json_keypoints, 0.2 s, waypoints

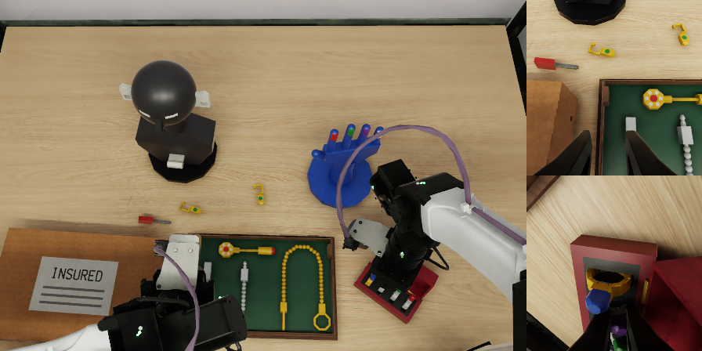R 174 -224 36, -26 6 -97, 78 -58 -24, 11. L 179 112 111, 71 -2 -71, -4 -100 -1, 25. Camera 6 -1 871, 40 -1 -92, -1 -100 1
{"right": {"points": [204.6, -230.5, 151.7, 161.7, -214.7, 39.6, 186.3, -232.8, 32.1]}, "left": {"points": [93.7, 114.1, 195.6, 177.9, 89.7, 110.7, 179.5, 134.2, 111.2]}}

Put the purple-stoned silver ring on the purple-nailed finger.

{"right": {"points": [202.8, -230.9, 174.1, 165.3, -218.3, 60.4, 180.9, -229.9, 55.7]}, "left": {"points": [94.5, 113.7, 196.4, 177.8, 89.0, 110.5, 179.6, 134.5, 111.3]}}
